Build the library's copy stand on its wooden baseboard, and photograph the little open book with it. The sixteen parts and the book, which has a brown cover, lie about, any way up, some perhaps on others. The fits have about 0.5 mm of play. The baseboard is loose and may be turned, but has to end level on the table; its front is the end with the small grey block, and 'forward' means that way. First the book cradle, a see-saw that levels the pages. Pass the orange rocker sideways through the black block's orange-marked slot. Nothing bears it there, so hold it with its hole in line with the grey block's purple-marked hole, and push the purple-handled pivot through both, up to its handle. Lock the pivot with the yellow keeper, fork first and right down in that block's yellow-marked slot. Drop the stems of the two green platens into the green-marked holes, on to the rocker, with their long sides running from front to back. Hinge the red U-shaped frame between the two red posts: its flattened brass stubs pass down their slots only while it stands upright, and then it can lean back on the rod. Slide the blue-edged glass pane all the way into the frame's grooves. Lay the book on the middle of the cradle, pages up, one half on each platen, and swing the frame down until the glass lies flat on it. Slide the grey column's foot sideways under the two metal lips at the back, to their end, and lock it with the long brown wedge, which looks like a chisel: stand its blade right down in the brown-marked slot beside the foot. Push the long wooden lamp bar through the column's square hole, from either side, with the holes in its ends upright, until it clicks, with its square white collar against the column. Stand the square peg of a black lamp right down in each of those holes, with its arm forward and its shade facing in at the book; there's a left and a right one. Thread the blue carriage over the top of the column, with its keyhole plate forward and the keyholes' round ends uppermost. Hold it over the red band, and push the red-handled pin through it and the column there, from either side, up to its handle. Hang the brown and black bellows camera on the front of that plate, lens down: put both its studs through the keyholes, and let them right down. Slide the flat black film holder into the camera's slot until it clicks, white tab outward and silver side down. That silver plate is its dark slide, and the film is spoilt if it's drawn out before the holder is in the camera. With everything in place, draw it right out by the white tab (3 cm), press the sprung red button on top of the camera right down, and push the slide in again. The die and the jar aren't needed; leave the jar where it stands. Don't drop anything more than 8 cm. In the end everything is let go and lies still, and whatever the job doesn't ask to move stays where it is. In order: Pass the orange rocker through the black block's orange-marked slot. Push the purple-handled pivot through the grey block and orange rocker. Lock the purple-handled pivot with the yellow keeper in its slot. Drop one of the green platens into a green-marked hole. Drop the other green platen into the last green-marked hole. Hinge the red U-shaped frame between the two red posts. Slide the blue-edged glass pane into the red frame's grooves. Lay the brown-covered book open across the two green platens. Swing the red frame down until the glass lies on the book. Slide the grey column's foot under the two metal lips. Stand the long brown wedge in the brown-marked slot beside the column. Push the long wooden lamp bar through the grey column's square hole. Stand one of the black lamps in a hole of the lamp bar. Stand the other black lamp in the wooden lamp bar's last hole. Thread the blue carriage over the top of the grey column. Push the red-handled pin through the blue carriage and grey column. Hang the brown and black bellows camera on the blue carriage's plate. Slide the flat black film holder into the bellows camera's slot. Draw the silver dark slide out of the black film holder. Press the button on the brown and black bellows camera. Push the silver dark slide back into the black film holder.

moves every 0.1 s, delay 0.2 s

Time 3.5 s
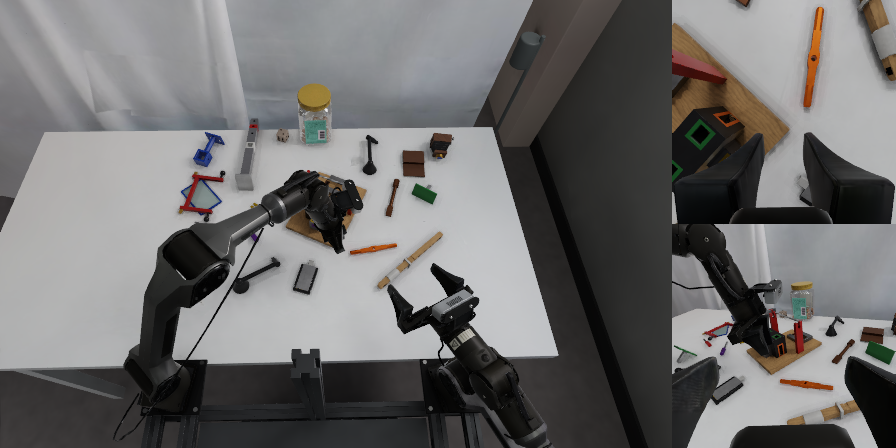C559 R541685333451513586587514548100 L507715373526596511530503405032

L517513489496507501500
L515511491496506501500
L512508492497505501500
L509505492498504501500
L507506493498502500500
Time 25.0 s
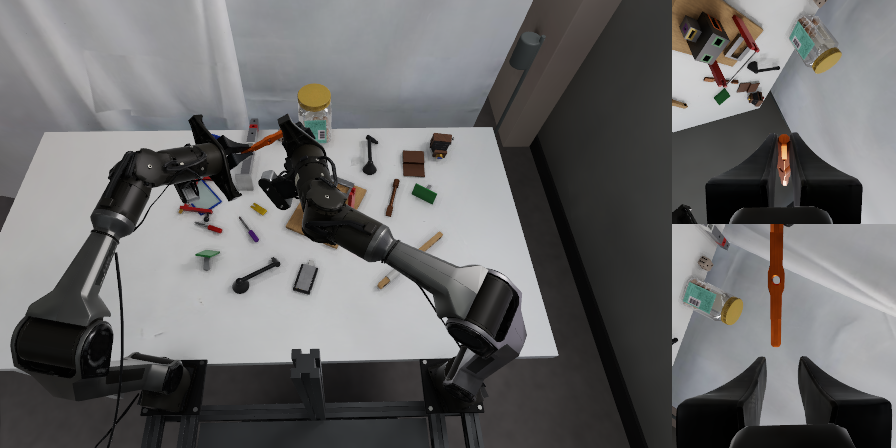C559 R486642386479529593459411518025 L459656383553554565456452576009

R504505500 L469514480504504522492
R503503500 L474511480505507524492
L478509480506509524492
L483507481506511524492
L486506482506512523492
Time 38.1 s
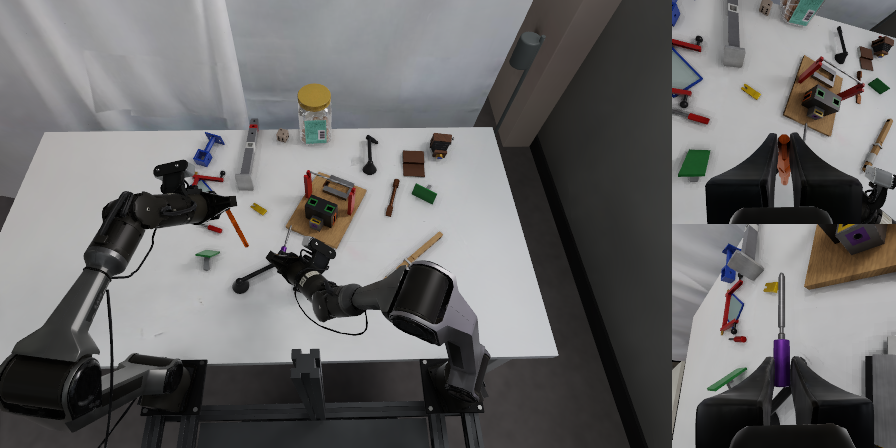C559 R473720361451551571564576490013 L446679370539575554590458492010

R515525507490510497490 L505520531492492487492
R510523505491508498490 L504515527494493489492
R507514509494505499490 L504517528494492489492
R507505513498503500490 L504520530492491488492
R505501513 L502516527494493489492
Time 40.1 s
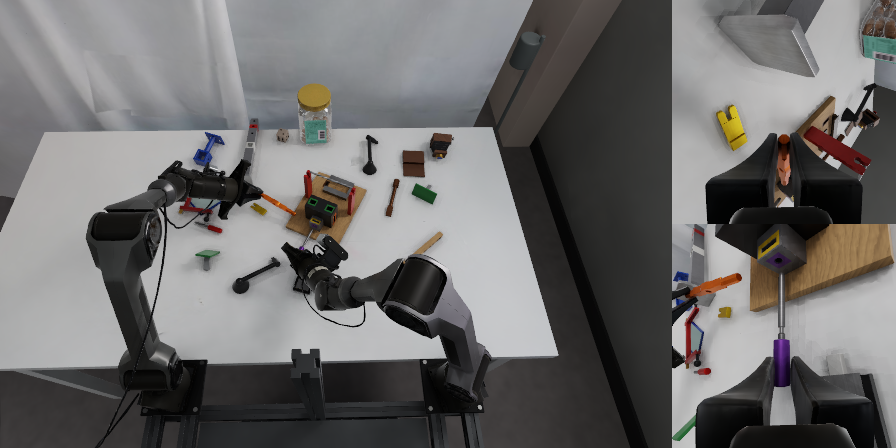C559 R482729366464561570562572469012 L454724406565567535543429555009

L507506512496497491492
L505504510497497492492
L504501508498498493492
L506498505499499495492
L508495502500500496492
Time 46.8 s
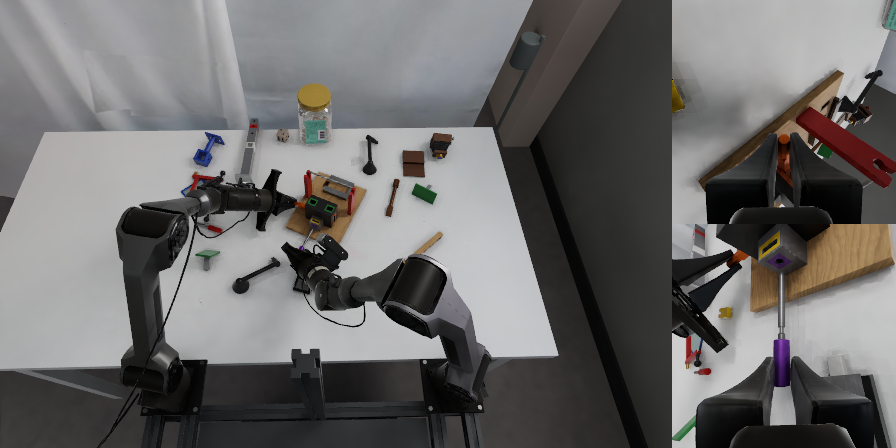C559 R482729366464561570562572469012 L477729402571561535530428563009

L507499497
L507499497
L507499497
L508500497
L507500497
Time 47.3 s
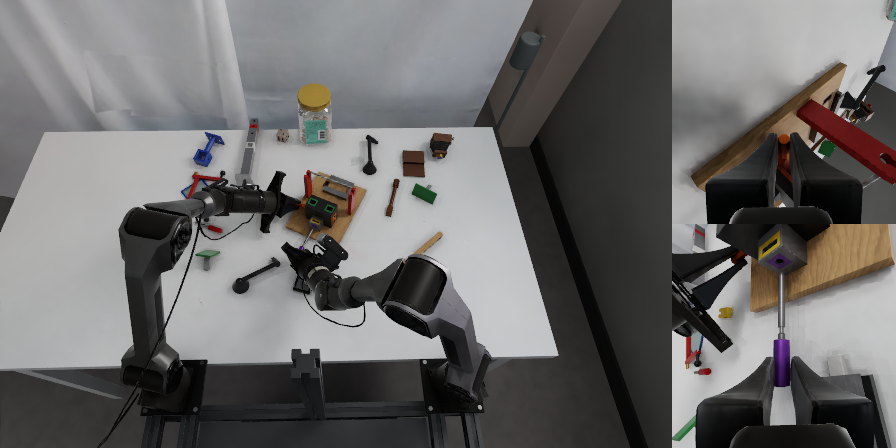C559 R482729366464561570562572469012 L479729401571561535530428563009

L507499497
L507498497499500499492
L508498496
L506499497
L504499498
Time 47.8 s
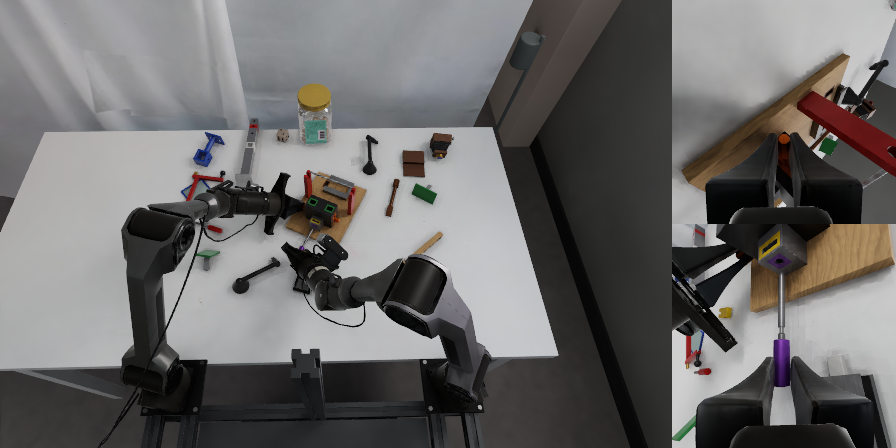C559 R482729366464561570562572469012 L482729400571561535530428563009

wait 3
R502498501 L502500499
R503496503 L503500499500499501492
R504495503501500500490 L504501499501498502492
R503496503 L502501499
R502498503
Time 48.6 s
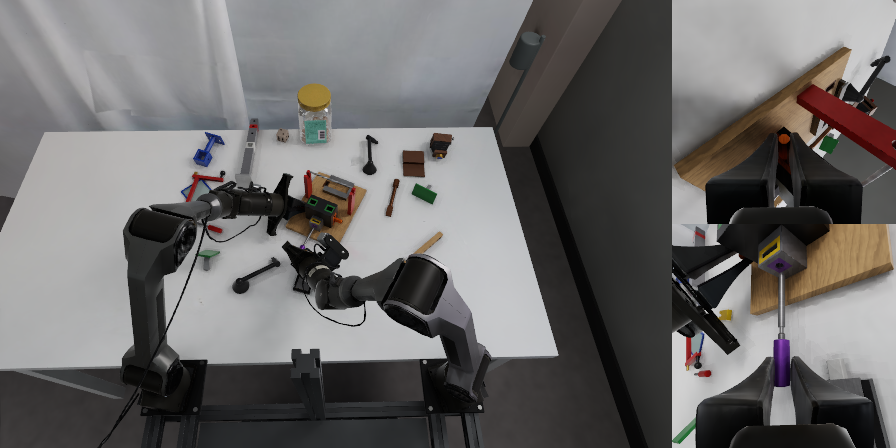C559 R482728367464561571562572469012 L484729399571561535531428563009

R502500504
R502501504
R501501502
R501501501
hold
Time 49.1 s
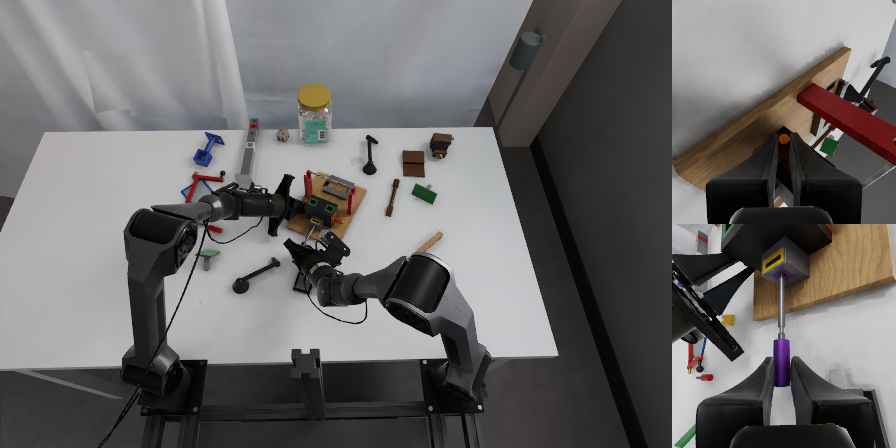C559 R483728368464561571562572470012 L484729399570561536531428562009

hold
hold
hold
hold
R501501501
R501501502
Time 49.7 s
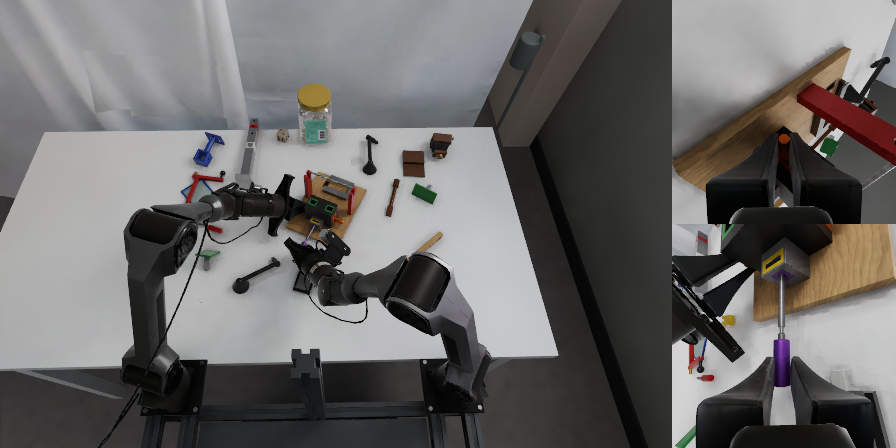C559 R483728368464560571562573470012 L484729399570562537531428562009

R502501503501500499490
R503501504
R503501505
R504501506499500500490
R504501507
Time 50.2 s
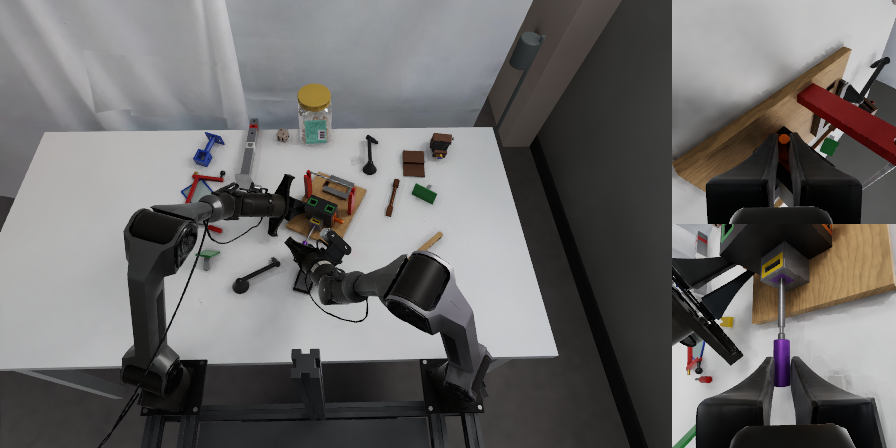C559 R484728369464560571563572470012 L484729399570562537531428562009

R504501507
R502501505
R502501506
R503501507
R502501506
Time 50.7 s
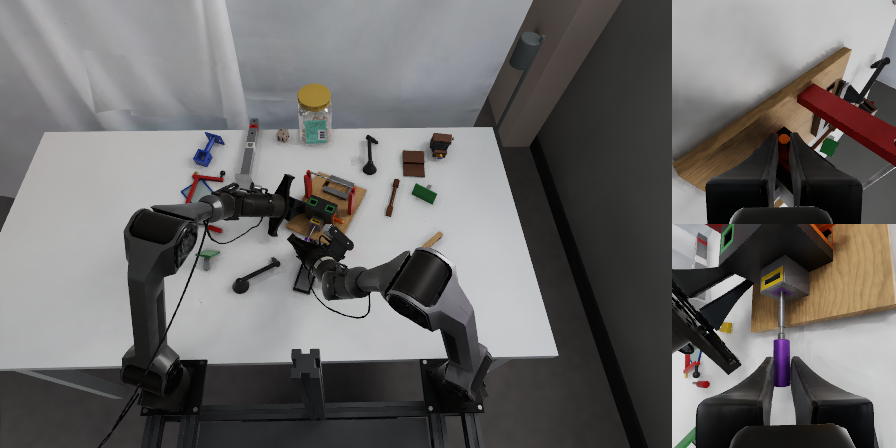C559 R485728372464561571564572471012 L484729399570562537530428563009

R502500506
R502501507
R502501506
R502500506
R502501506
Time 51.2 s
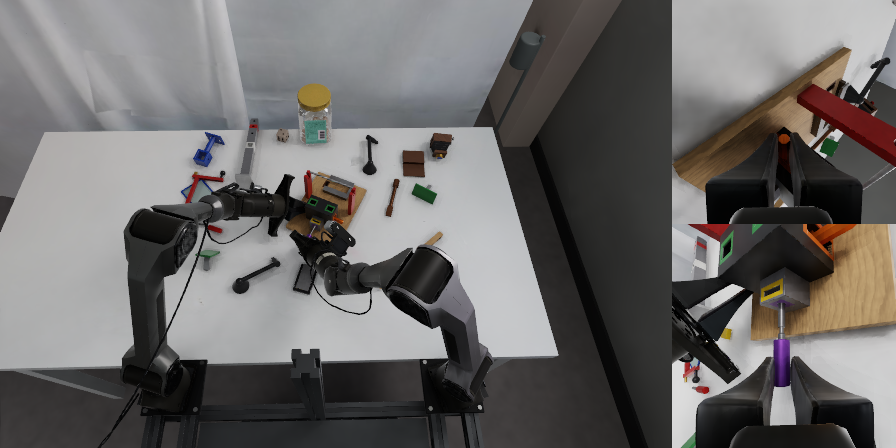C559 R486728374464561571564572471012 L484729399570562537530428563009

R502501506
R502500507
R503500509
R503499510500502501490
R503499508
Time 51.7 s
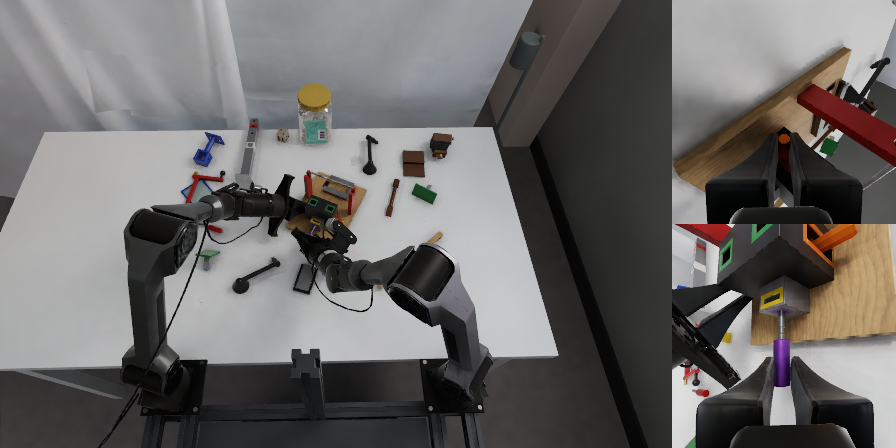C559 R487728376463561570563572471012 L484729399570562537530428563009

R502499507
R502499505
R501499505
R501499505
R501499505
R501499504
R501499503
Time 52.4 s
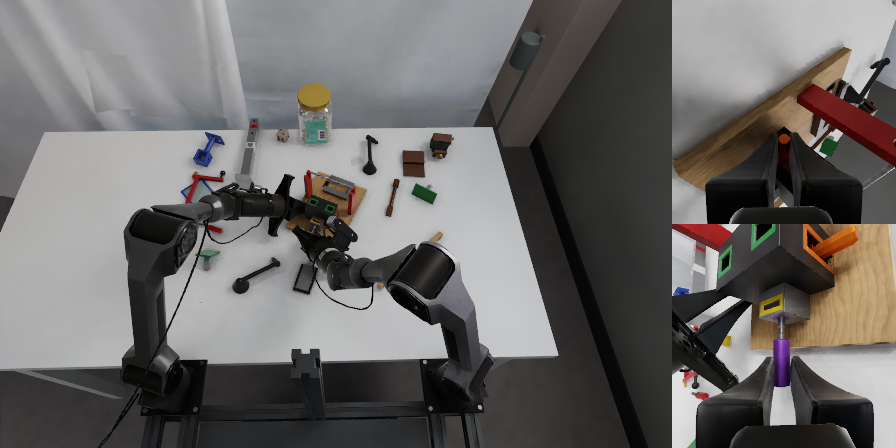C559 R488728377464561570563572471012 L484729399570562537530428563009

hold
hold
hold
R501500501 L500500501500500500515
R502500504500499500490 L500500500500500500515
R503500506 L500500500500500500511
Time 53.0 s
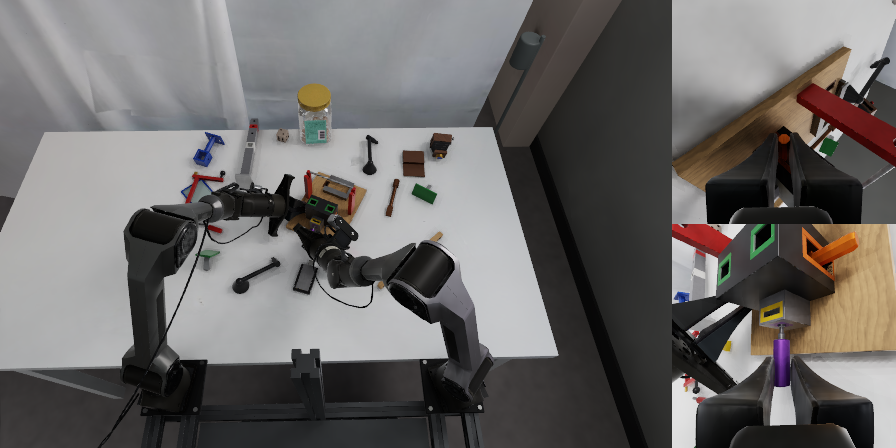C559 R488728378464561571563572470012 L484729399570561537530428563011

R504500507
R504500506499499500490
R504500506
R503500504
R502500503
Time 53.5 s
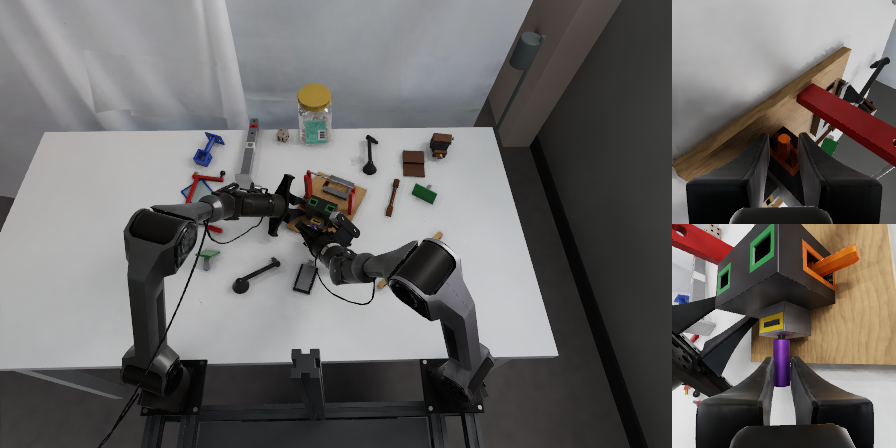C559 R489728380464561571563572470012 L484729399570561537530428563023

R502500502
R502500502
R502500502
R502500502
R502500502
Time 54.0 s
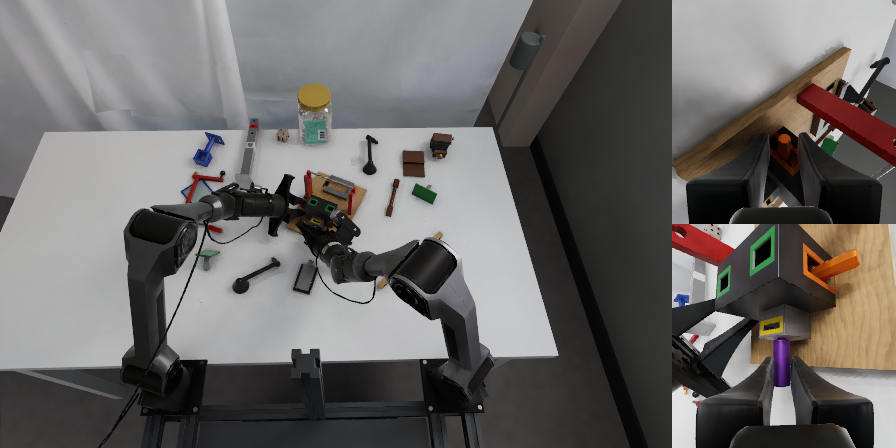C559 R489728381463561570563572471012 L484729399570561537530428563023

hold
hold
hold
R501500500500500501515 L495495498
R501500500500500501515 L490490495
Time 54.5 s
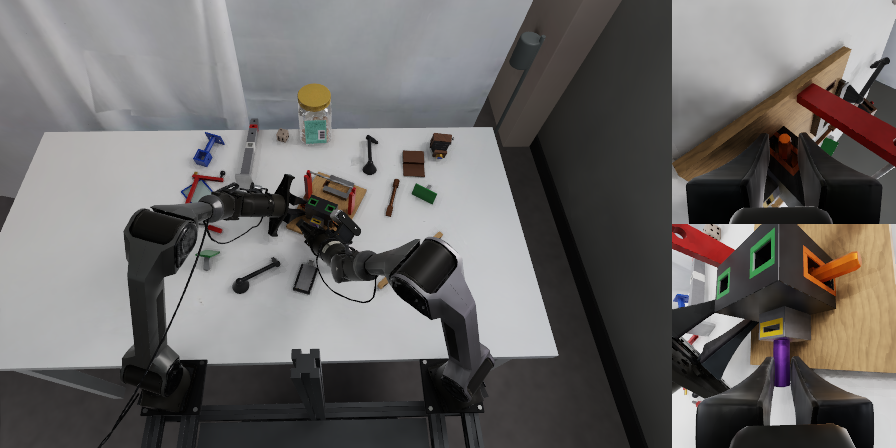C559 R489728381463561570563572471012 L484729399570561537530428563023

R501500500500500500511 L483484490
R496500496 L477479486
R496497490500497499500 L478472482502503502500
R499493486 L481467479505505506500
R501493485500498499500 L488471482505505507500
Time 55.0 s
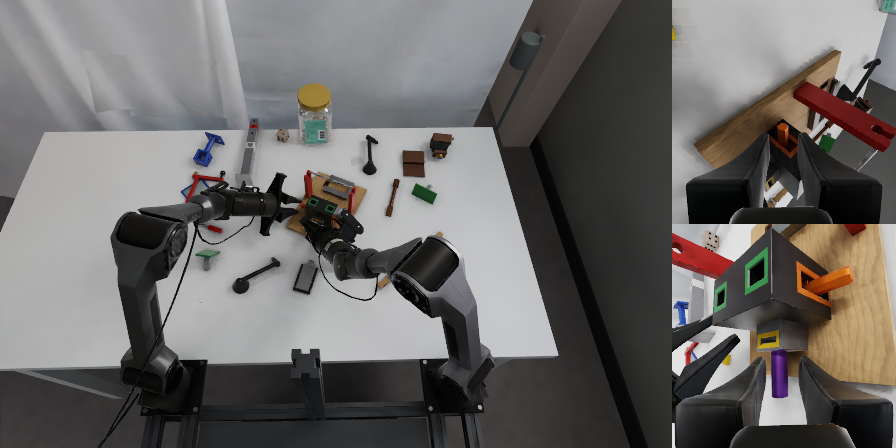C559 R491728382464561571562573469026 L479724396569562538531428562023

R506492481 L490471480507507509500
R509490477 L489470479509508511500
R509490479 L490475481508507510500
R502488488500495496500 L490474480509507511500
R495487496502490492500 L489472478510508512500
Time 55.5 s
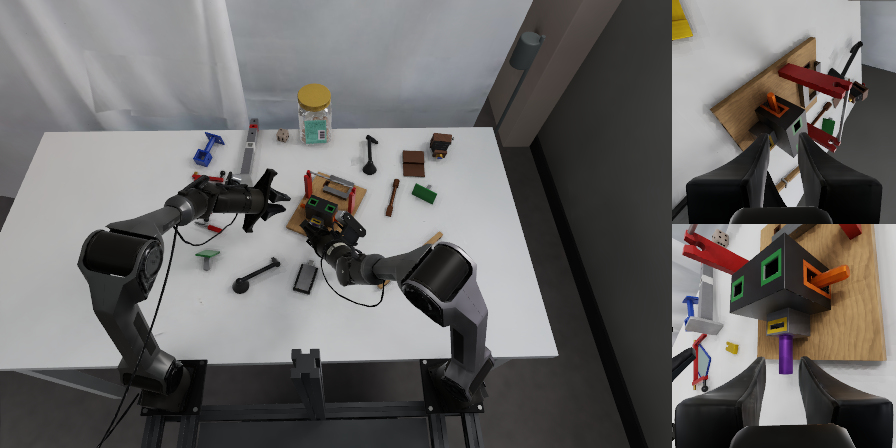C559 R492723377463560571562573471026 L473710390566565538544426551023

R494491498502490492500 L491478482508507510500
R489493503503488491500 L490477481509507511500
R485494506503485490500 L487475478511508513500
R487496505502488492500 L491480481508506510500
R485499505503486490500 L489479481509506511500
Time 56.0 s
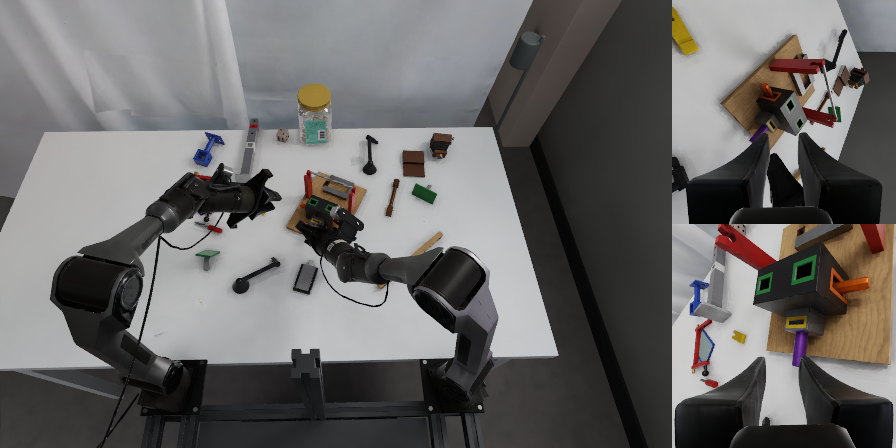C559 R490718377459560569571568483026 L468698384560568541559427534023

R483502505504484489500 L486477478510507512500
R487504503502487491500 L490483482507506510500
R486504504503485490500 L488481481509506511500
R484504506503483488500 L486478479510507513500
R481504508505481486500 L482472477513508515500
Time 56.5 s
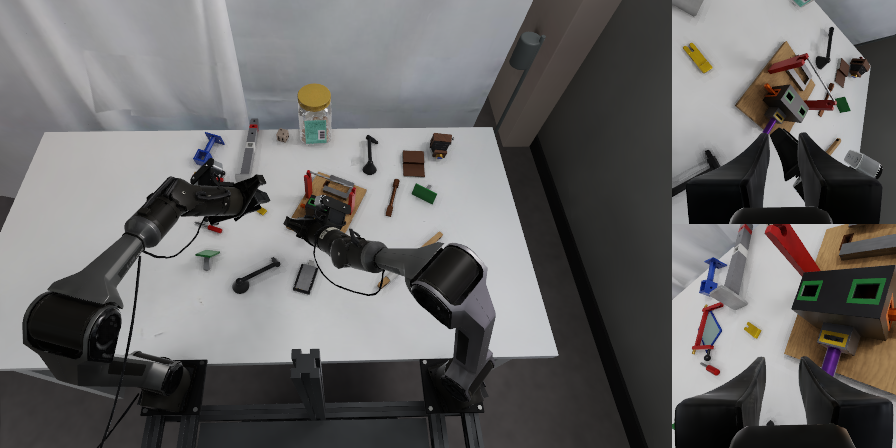C559 R484715381454560565580560500026 L463688377553571546573434518023

R481504508506480485500 L481470476514509516500
R481506507506479485500 L481470476515509516500
R481508507505479485500 L482470476515509516500
R481508508505479485500 L481471476515509517500
R482507508506479486500 L481472475515509518500
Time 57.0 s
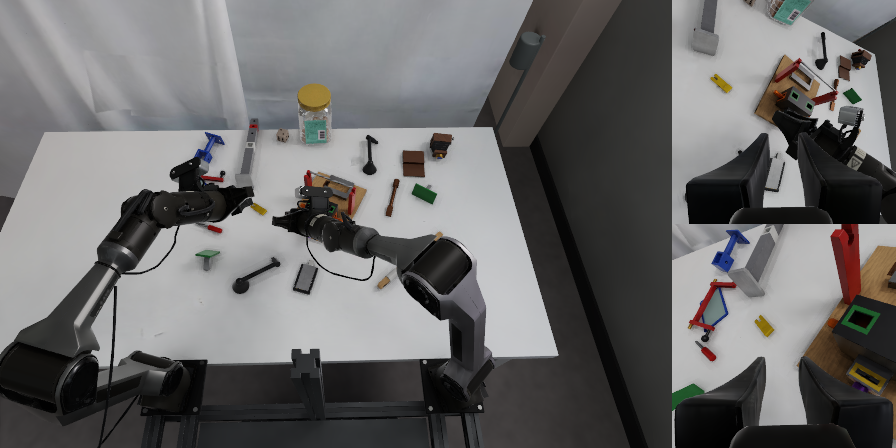C559 R476714386449563559585545526026 L455675369545571555585448497023

R482508509506480486500 L479471475515509518500
R483509508506480486500 L478470476516509518500
R484511508505480486500 L478471477516509518500
R485512508506480485500 L478472477516508517500
R490510504503486489500 L485481484511505512500
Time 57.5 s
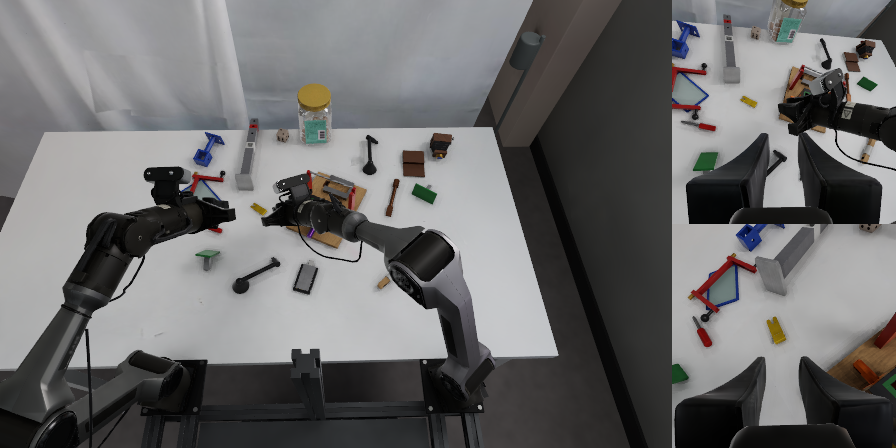C559 R468715391445567551581526553026 L447663359535568564594472478023

R491512504503487489500 L487484485510506512500
R491513505503487489500 L488485485510506512500
R492513504503488490500 L489486486510506511500
R492515503502489491500 L493491491507504506500
R492515502502490493500 L497496496503502503500
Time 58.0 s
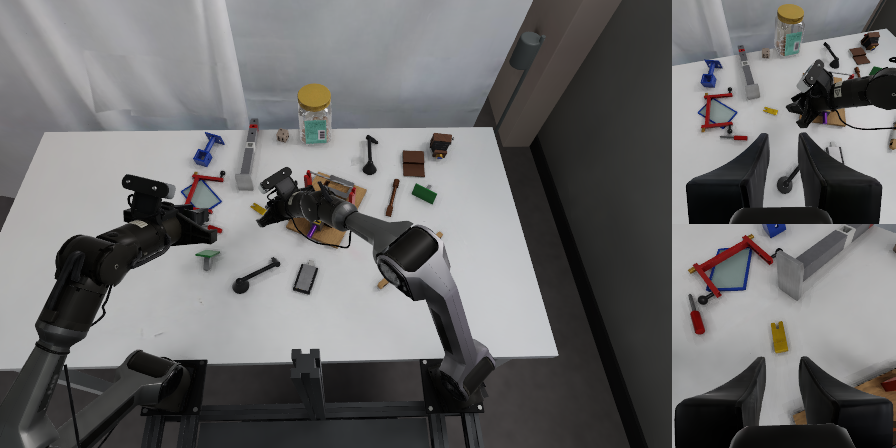C559 R463717395445571545571511570026 L440655351529563572594494467023

R492515502502491493500
R493514501501492494500
R495511500500494495500
R495511499499496497500
R495511499499498498500
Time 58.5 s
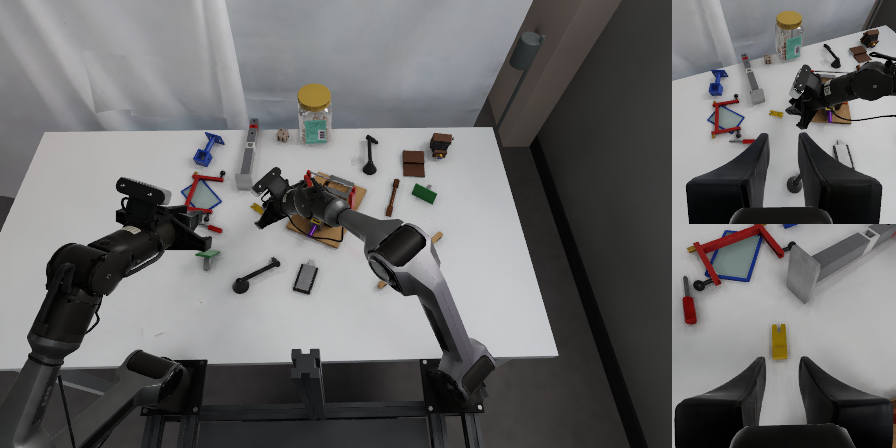C559 R459721397446573541563502578026 L439653350529562573593499464023

R495512499
R494511498
R495508497
R496506496
R497505496
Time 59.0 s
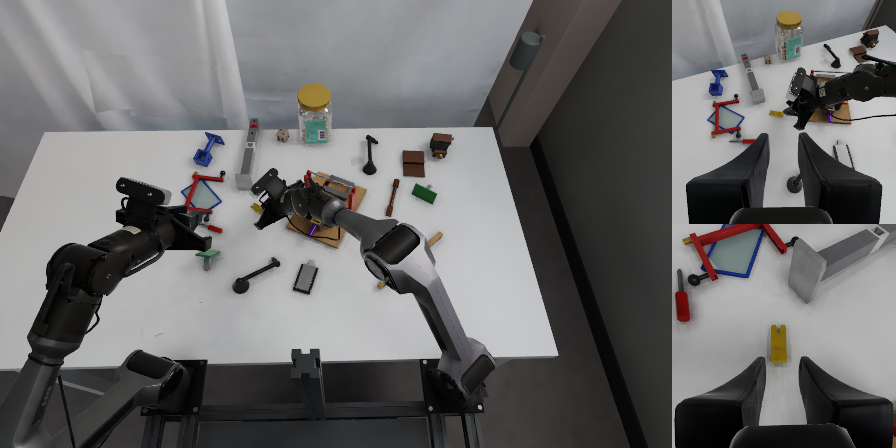C559 R458724398447574541561500579026 L439653350529562573593499464023

R497504496
R497505495
R497504495
R498504496
R499503497
R500502498
hold
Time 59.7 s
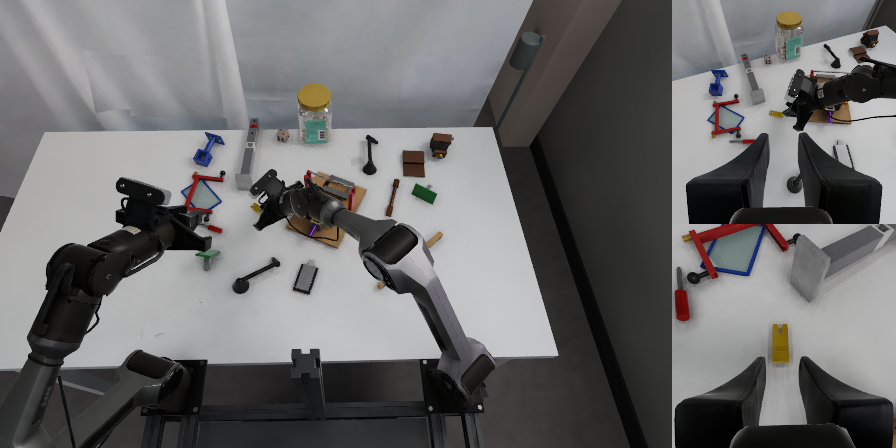C559 R457725398447575540561501579026 L439653350529561573593499464023

hold
R496507502499499500514
R493513504499499499514
R494512504499499499506
R494512504
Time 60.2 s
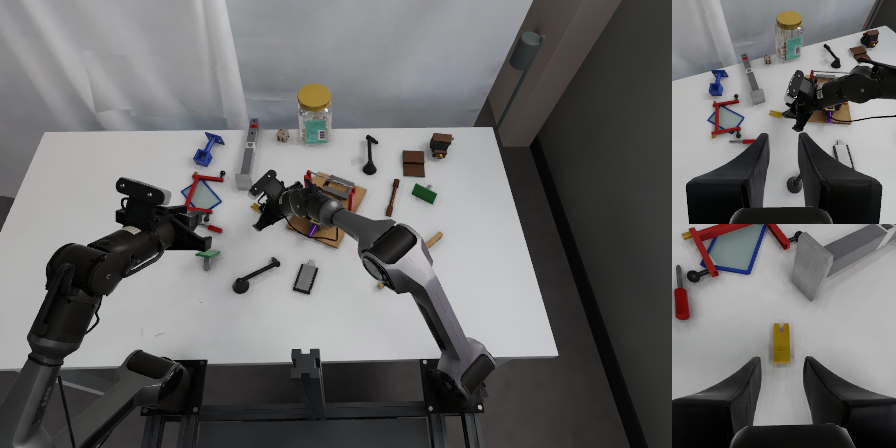C559 R457726398447575540561501580036 L439653350529561573593499464023

R493509505
R493509505
R495507504
R496506503
R496505504
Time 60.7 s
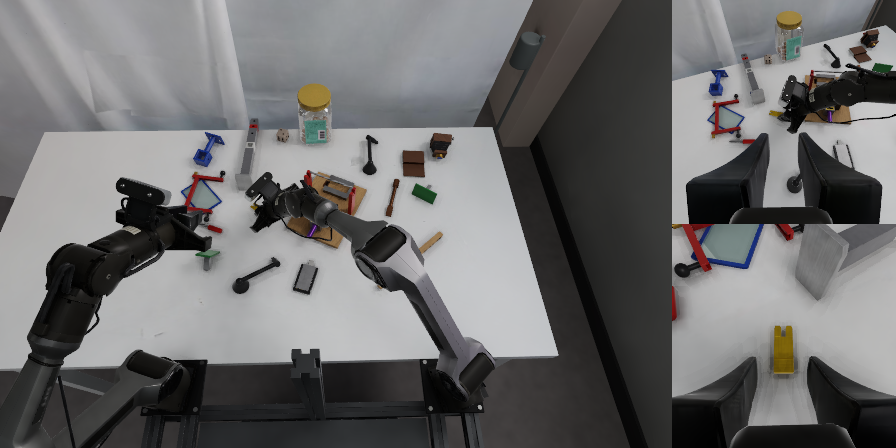C559 R454731400447576538560501580039 L439653350529562573593499464023

R495505504
R495505504
R496505503
R498503502
hold
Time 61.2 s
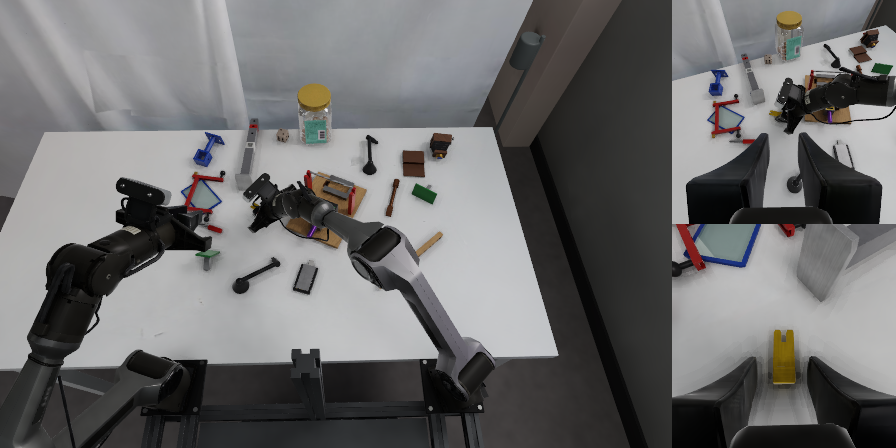C559 R452734401447576538560501580039 L439653350529562573593499464023

hold
R499498501
R499498501
hold
hold
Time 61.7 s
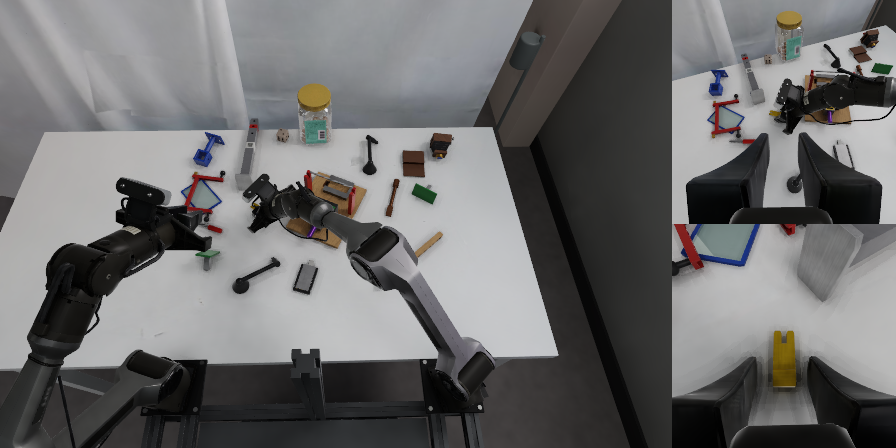C559 R452735401447576538560501580039 L439653350529562573593499464023

hold
R500500500500500500460
R500500500500500500460
R500500500500500500476
R500500500500500500483
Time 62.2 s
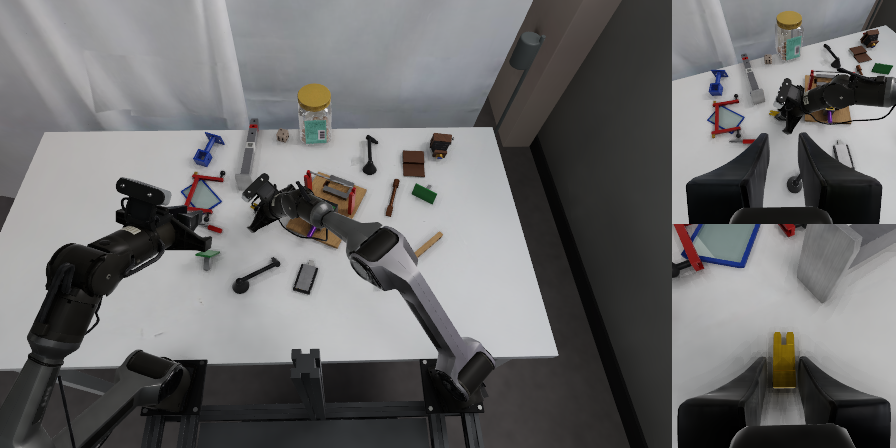C559 R452735401447576538560501580021 L439653350529562573593499464023

R500500500500500500483
R500500500500500500483
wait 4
R500491500 L494510493496499501536
R500482500 L488520486492498502536
R501474501 L485532485487497504521
R501466501 L486540486483497504500
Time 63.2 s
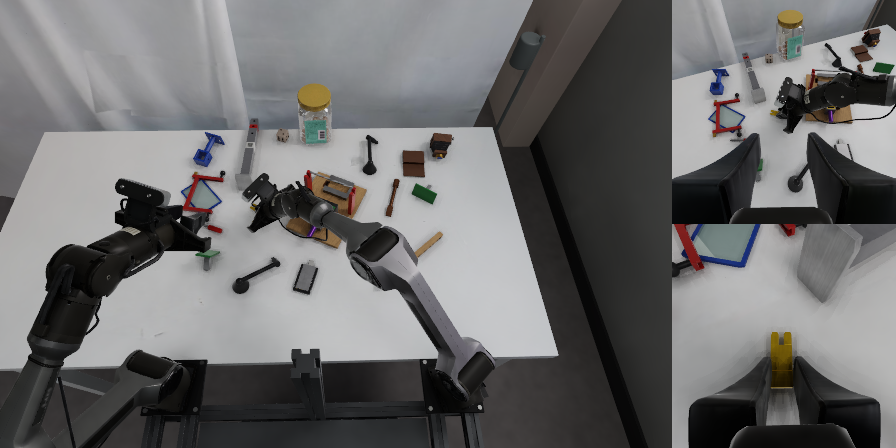C559 R452735401448576538560501580017 L438654349527562573594499465048

R500463502 L488540488483498504500
R507466495504496497490 L489541492482498504500
R515471488505491491490 L490543496481497504500
R517477486504490490490 L493539498482497503500
R519484484504489487490 L493541502481497503500
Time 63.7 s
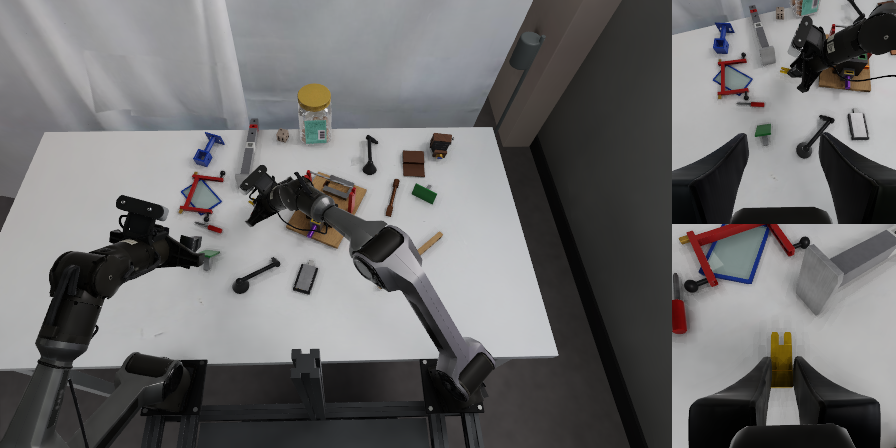C559 R453725400449577537558500581017 L431668345519576562596499471059

R521488483504488486490 L491543505481496504500
R519491485504489488490 L492537505483496503500
R518491486504488488490 L492537508483496503500
R517492486505488487490 L492538512483496504500
R515492487504489488490 L492536512484496504500
